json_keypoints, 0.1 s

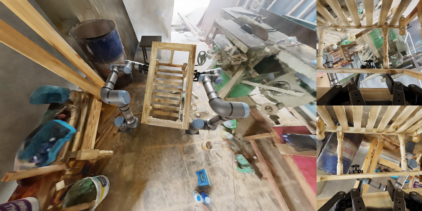R 481 -350 638, 1 96 -28, -92 -10 -37, 55. L 570 80 662, -3 -97 -25, 91 -13 40, 58. Camera -329 -19 1390, 49 2 -87, 3 -100 -1
{"right": {"points": [479.3, -465.1, 671.7, 515.6, -346.3, 652.3, 446.1, -353.5, 624.2]}, "left": {"points": [572.9, 196.6, 691.7, 604.9, 75.4, 677.2, 534.4, 85.4, 646.4]}}

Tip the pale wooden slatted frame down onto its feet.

{"right": {"points": [473.8, -465.0, 671.8, 510.2, -346.3, 651.4, 439.9, -353.7, 623.7]}, "left": {"points": [571.5, 197.2, 694.4, 603.4, 76.0, 680.6, 533.3, 85.9, 649.2]}}
